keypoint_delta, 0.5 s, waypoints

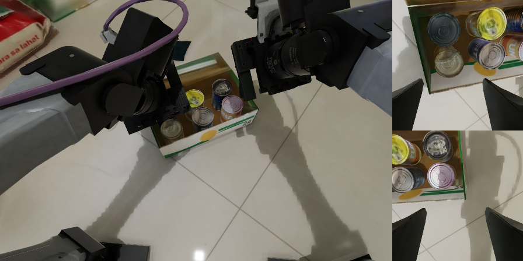R 114 389 292, -21 81 55, 95 3 32, 76. L -85 418 247, 2 84 54, 94 -20 28, 76. Camera 577, -3 90 44, 100 4 0

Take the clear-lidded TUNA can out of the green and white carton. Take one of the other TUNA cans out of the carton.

R458565528501510479488510489 L520536509471510499485499482
